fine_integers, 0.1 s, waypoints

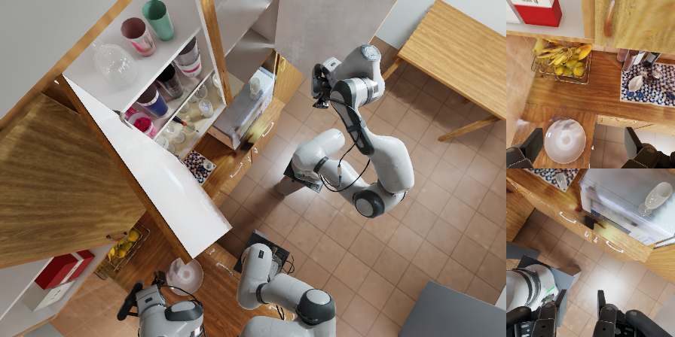R 111 -483 785, 21 9 -97, 38 -93 -1, 37. L 350 519 780, 50 2 -87, 1 -100 -1, 89. Camera 126 84 1785, 9 -16 -98, -88 -48 0
11145,-48278,78534,-30141,-5855,-3481,3730,35042,51873,77997,-30186,-81,-8082,8920

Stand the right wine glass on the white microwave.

21981,-43712,77008,-30148,-5652,-3408,3715,35042,51872,77998,-30186,-81,-8082,8920
